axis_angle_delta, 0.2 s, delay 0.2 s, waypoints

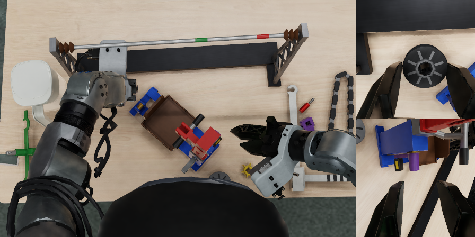R 206 -89 125, 19 71 -68, 53 50 68, 33. L 317 143 22, 26 2 -96, 1 -100 -2, 45. Camera 109 20 821, 18 0 -98, 2 -100 0

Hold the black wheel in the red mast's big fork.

right position: -0.7 -1.4 5.3; rotation: 0.94 0.10 -0.31 12.1; gripper: 3.3
left position: 0.1 0.0 2.1; rotation: -0.67 -0.25 0.70 0.9; gripper: 0.0
